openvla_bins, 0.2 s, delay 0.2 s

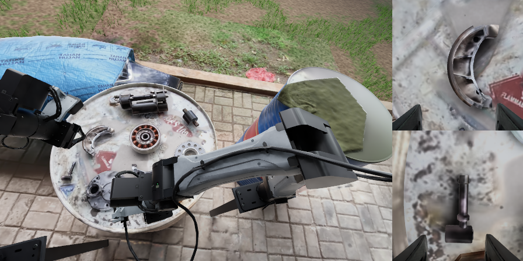R -128 219 523, -31 53 79, -31 -84 44, 46. L -367 7 531, 2 14 99, 93 37 -7, 60. Camera 613, 12 -48 -87

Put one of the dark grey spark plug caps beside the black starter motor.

127 131 132 128 128 127 116 128 128 128 128 128 128 152
